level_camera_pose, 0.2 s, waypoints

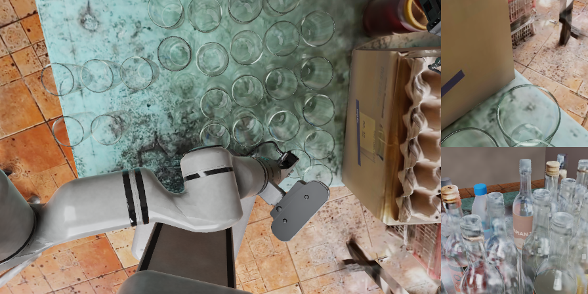R 313 446 83, 9 58 81, 99 3 -13, 64. L 135 594 -219, 46 85 -27, -59 5 -81, 6. Camera 689, 0 96 -27, 100 0 0
R578612271509558581599503487064 L534648195546585473441505419006

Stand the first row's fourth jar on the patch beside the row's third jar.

L533649196546585473441506419000
